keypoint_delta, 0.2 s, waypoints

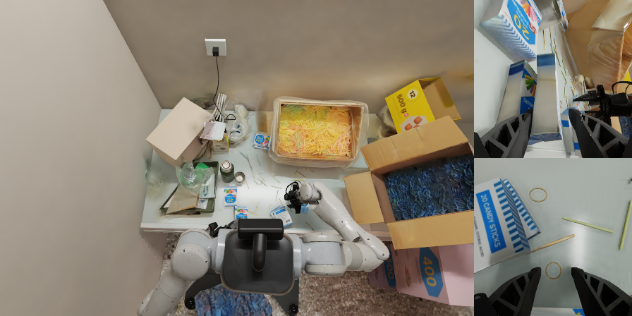R 270 1353 252, -28 96 -1, -3 0 100, 36. L -8 1324 151, 67 30 68, 38 -92 2, 36. Camera 1378, -1 94 35, 100 1 0

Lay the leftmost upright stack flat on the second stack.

R500500500500500505500500496 L491500497502496500498504499
